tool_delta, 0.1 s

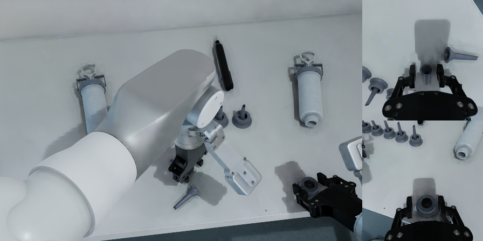R 228 763 420, -38 53 75, 89 1 45, 43. L 18 777 465, 4 99 13, -62 13 -77, 33. Camera 802, 0 81 59, 100 0 0

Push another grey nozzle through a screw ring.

R499501504500500500501 L500501505500500500501
